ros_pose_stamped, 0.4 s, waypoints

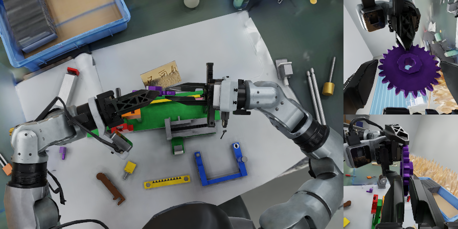R 287 -36 269, 31 95 8, 92 -32 24, 7. L 296 -1 270, 7 -100 -6, 27 7 -96, 81. Camera 155 4 824, 17 -5 -98, -30 -95 0
right_pose: {position: {x: 0.2870, y: -0.0358, z: 0.2688}, orientation: {x: -0.496, y: -0.461, z: -0.642, w: 0.358}}
right_gripper: {position: 0.0070}
left_pose: {position: {x: 0.2958, y: -0.0013, z: 0.2701}, orientation: {x: 0.073, y: 0.723, z: -0.676, w: 0.118}}
left_gripper: {position: 0.0809}

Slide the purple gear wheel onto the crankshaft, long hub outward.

right_pose: {position: {x: 0.2869, y: -0.0356, z: 0.2692}, orientation: {x: -0.496, y: -0.461, z: -0.642, w: 0.359}}
right_gripper: {position: 0.0000}
left_pose: {position: {x: 0.2951, y: -0.0024, z: 0.2717}, orientation: {x: 0.074, y: 0.722, z: -0.678, w: 0.118}}
left_gripper: {position: 0.0818}
